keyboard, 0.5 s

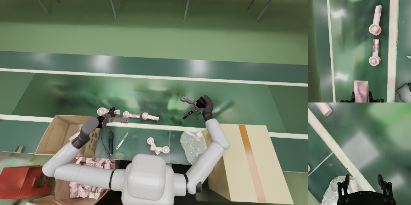R 297 1120 420, -28 96 -6, 67 24 70, 71. L -310 936 378, 9 81 58, -5 59 -81, 33. Camera 1256, 0 90 45, 100 0 0

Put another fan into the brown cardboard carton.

L> a72 r12 s1 i3 q14 l1 x33
